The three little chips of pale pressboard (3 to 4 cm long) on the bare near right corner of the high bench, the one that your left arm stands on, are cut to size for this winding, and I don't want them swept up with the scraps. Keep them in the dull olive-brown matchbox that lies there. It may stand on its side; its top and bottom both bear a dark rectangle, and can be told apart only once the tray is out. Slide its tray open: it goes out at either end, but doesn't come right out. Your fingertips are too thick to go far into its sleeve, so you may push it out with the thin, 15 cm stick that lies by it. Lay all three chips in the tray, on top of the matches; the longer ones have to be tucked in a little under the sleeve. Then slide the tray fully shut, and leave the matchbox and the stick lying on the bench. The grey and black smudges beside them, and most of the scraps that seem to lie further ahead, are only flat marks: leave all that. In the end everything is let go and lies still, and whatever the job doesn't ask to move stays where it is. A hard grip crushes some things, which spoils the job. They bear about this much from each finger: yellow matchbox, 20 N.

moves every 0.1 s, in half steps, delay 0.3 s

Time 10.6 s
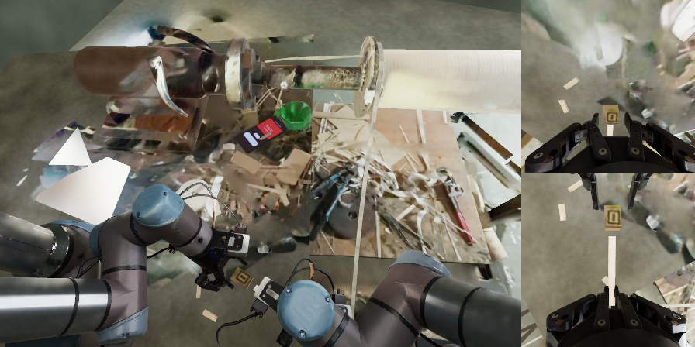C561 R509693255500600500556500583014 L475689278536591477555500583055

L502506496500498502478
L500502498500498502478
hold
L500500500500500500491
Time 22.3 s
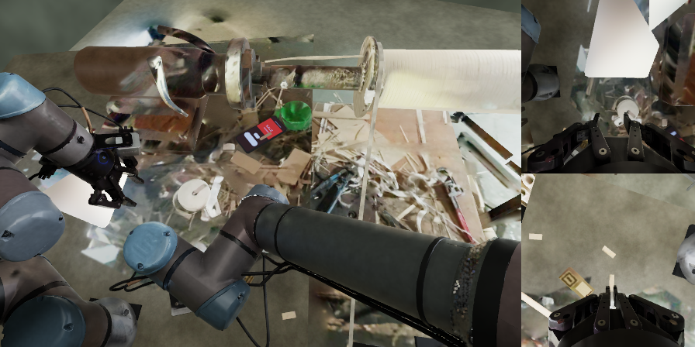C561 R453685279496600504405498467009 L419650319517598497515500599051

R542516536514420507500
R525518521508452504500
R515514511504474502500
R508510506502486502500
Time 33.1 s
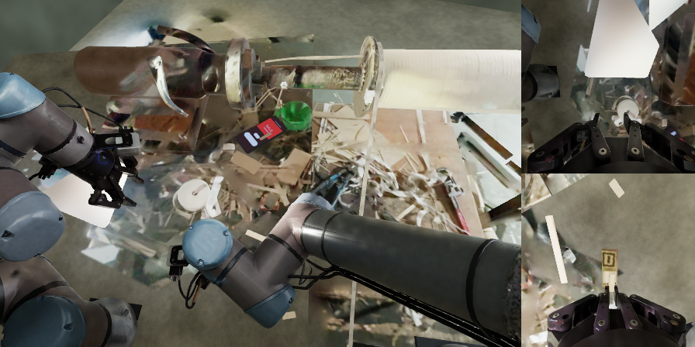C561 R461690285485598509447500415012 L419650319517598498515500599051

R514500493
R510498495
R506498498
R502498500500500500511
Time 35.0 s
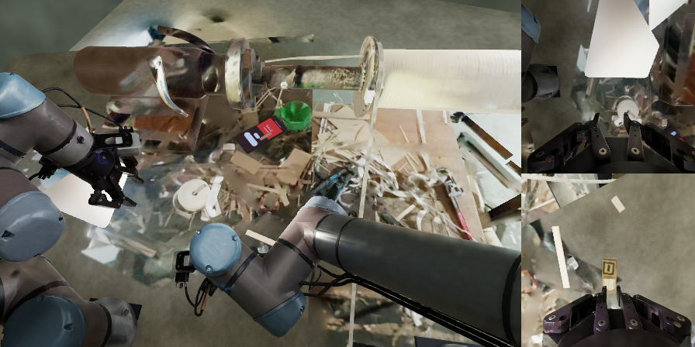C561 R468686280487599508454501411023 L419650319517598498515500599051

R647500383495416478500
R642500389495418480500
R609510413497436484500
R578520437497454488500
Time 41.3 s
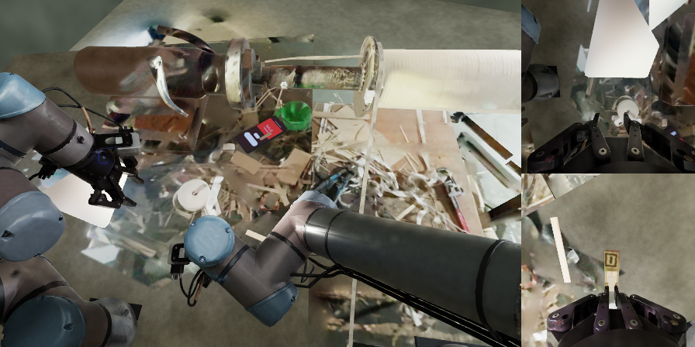C561 R462689286485598509448500415013 L419650319517598497515500599051

R512506493
R510504495
R508502496
R506500498
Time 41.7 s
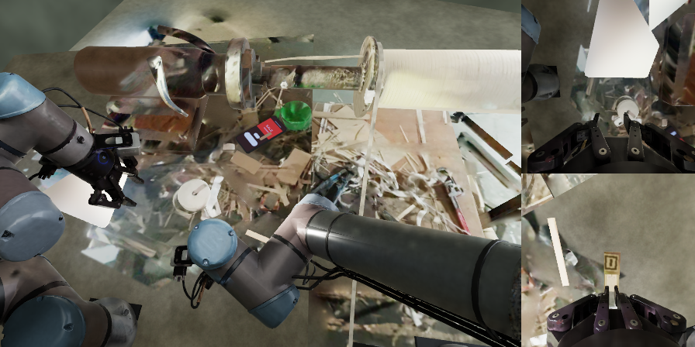C561 R463690285485598509448500415013 L419650319517598498515500599051

R504500498
R504498500500502500510
R502498500500504500510
R502498500500504500510
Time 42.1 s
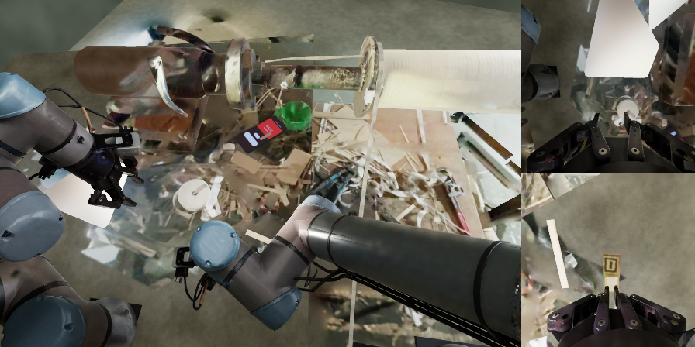C561 R464691285485599509448500415013 L419650319517598498515500599051

R502500500500502500510
R502500500500502500506
hold
hold
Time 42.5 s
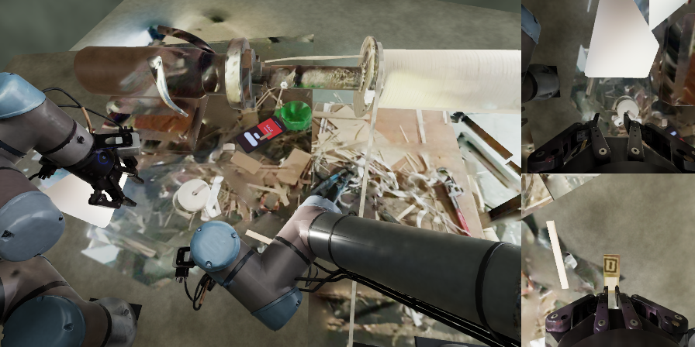C561 R464690285485598509447500415023 L419650319517598498515500599051

hold
hold
R502488498500504500540
R506476496500508500540
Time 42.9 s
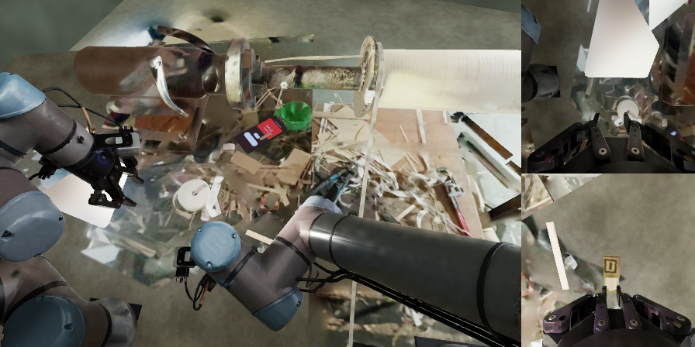C561 R464690284485599509446500416023 L419650319517598498515500599051

R512476493494546498540
R515480491490582497540
R519490487486616497540
R521496487484640495540
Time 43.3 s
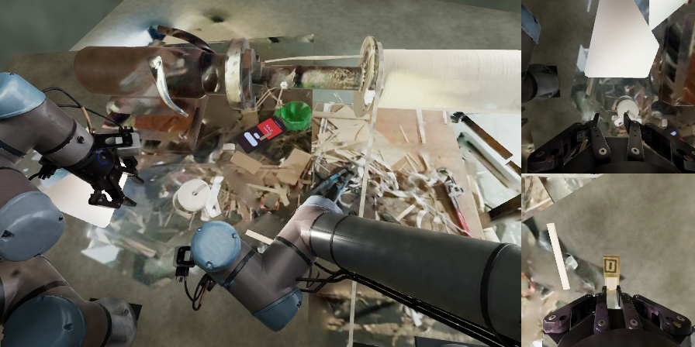C561 R465689284486598509444500417030 L419650319517598498515500599051

R523500485482652495528
R525502482482658495526
R525504482482662495522
R525504482482662495512
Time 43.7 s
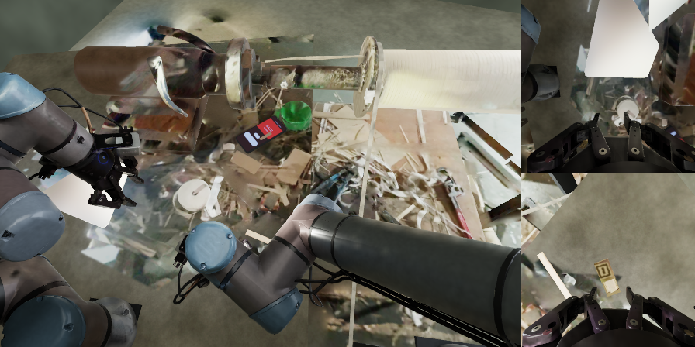C561 R467688283492599509411497454066 L419650319517598498515500599051

R521510485484642495500
R517512487486622497500
R511522489490584499500
R508530494492552498500
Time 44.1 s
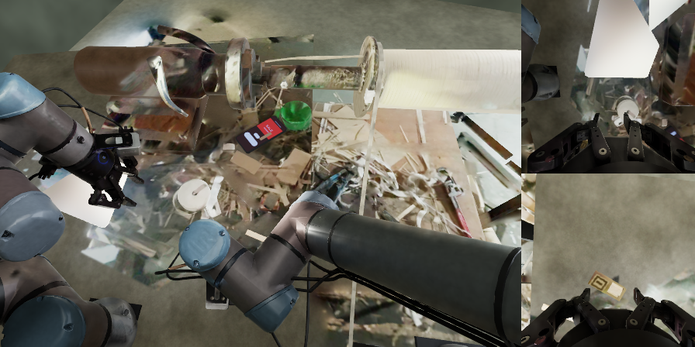C561 R471688281498600504402498519088 L419650319517598497515500599051

R504528496496528498500
R502522498498514500500
R502514498498506500500
R500508498
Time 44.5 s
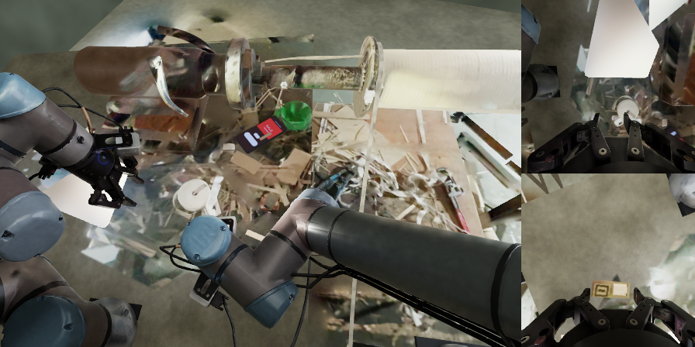C561 R472691280500600501414500551088 L419650319517598497515500599051

R500504498
hold
hold
hold
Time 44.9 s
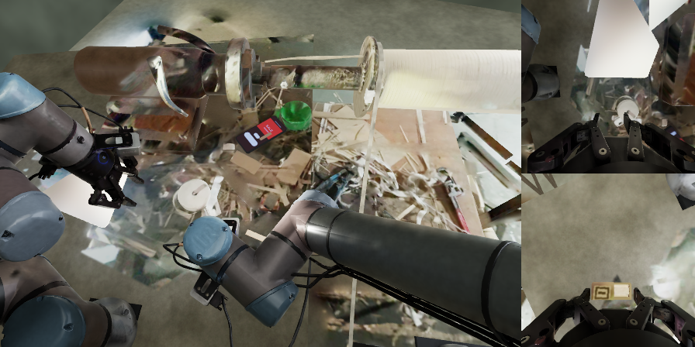C561 R472692280500600500415500553088 L419650319517598497515500599051

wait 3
R500498500493500488500
R498494500489500479500
R498496500484500473500
R498500500482500471500
R498506500487500477500
R500510500491500485500
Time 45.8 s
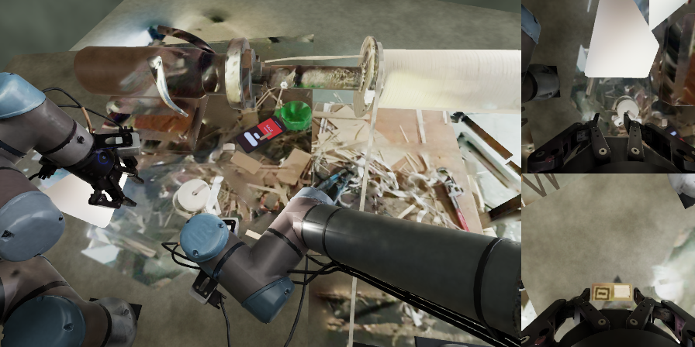C561 R472692280505600496415506553088 L419650319517598497515500599051

R502510500496500492500
R504510498
R506506498
R506504496
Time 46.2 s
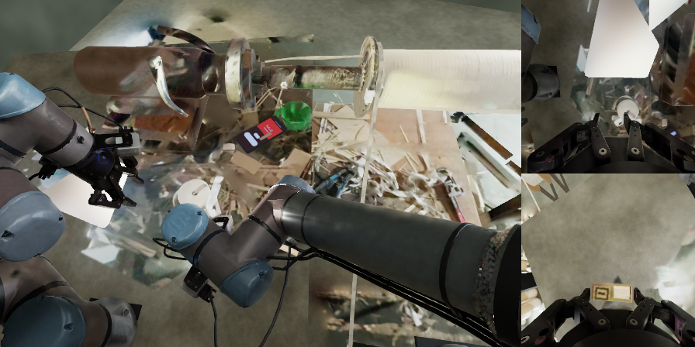C561 R472693280514599491417517553088 L419650319517598497515500599051

R506506498504500504500
R502506498507500510500
R500506500509500515500
R498506502511500517500
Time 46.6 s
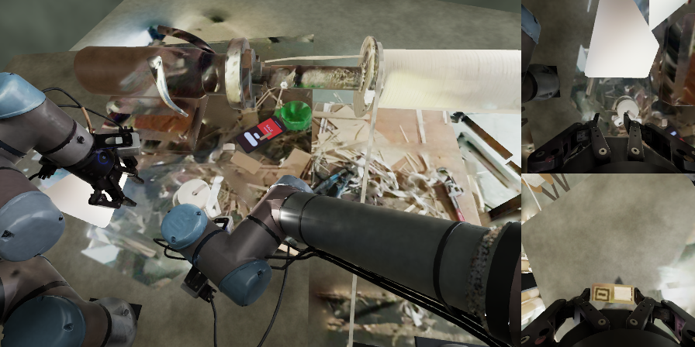C561 R473694279514598491417517552088 L419650319517598497515500599051

R498506502513498521500
R498508502516498525500
R498506502513500519500
R498502502509500514500
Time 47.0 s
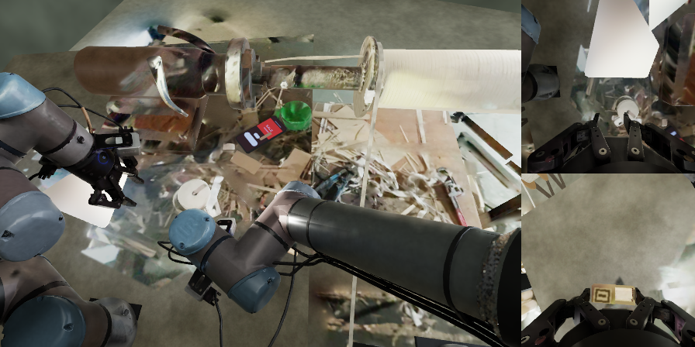C561 R473695279509599494416510553088 L419650319517598497515500599051

R498498502506500508492
R498496502504500504492
R498494502502500502484
R498492500502500502484
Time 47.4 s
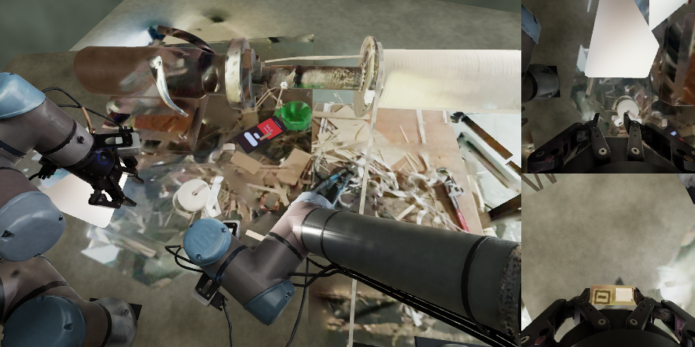C561 R472696279501600499415502553088 L419650319517598497515500599051

R500492500500500502479
R500490500500500502484
R500490500500500502479
R500490500500500500484
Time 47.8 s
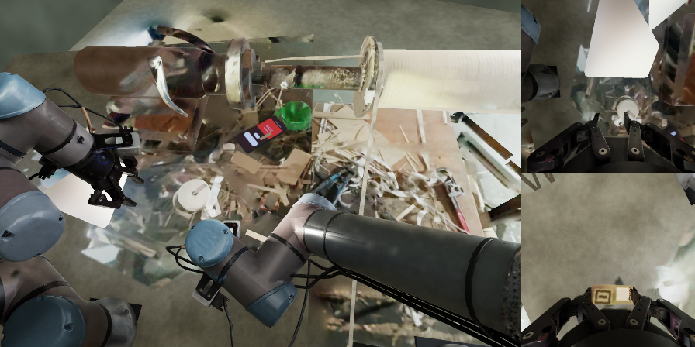C561 R472695279501600500415501553076 L419650319517598498515500599051

R500492500500500500480
R500492500500500500484
R498494502502500500488
R498496502502500500493
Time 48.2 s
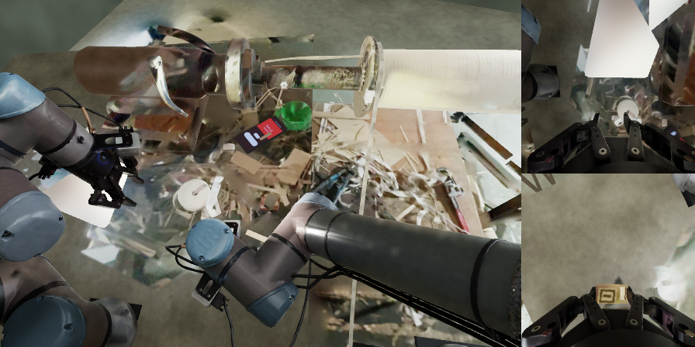C561 R473695279500600499415501553060 L419650319517598497515500599051

hold
hold
hold
hold
